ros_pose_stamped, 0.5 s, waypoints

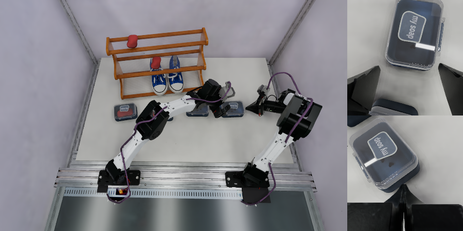R 377 -359 40, 43 80 -41, 84 -53 -15, 0. L 376 -214 54, 22 -81 -54, -97 -26 1, 94. Camera -163 29 960, 47 2 -88, 2 -100 -1
right_pose: {position: {x: 0.3770, y: -0.3593, z: 0.0398}, orientation: {x: -0.753, y: -0.371, z: -0.442, w: 0.315}}
right_gripper: {position: 0.0000}
left_pose: {position: {x: 0.3757, y: -0.2140, z: 0.0539}, orientation: {x: 0.698, y: -0.532, z: 0.379, w: 0.293}}
left_gripper: {position: 0.0943}

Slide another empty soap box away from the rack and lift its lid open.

right_pose: {position: {x: 0.3799, y: -0.3591, z: 0.0281}, orientation: {x: -0.755, y: -0.368, z: -0.435, w: 0.325}}
left_pose: {position: {x: 0.3757, y: -0.2112, z: 0.0457}, orientation: {x: 0.702, y: -0.535, z: 0.371, w: 0.291}}
left_gripper: {position: 0.0944}
